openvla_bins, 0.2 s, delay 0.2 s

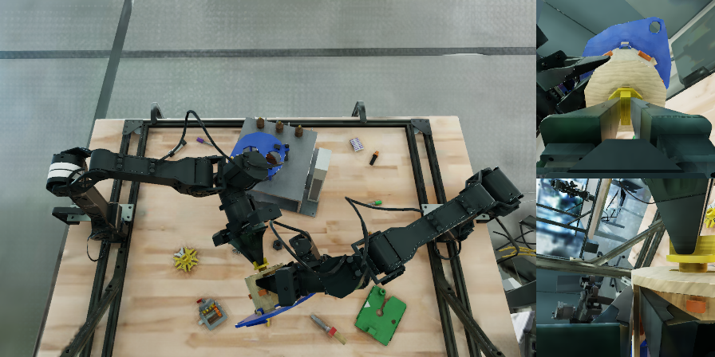R -12 203 712, -93 18 32, 33 7 94, 4. L -23 169 756, 37 91 -20, -59 39 71, 9. Camera 1023, -1 -43 -90

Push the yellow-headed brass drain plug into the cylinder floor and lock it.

128 127 128 129 127 129 0 129 130 128 128 128 128 0
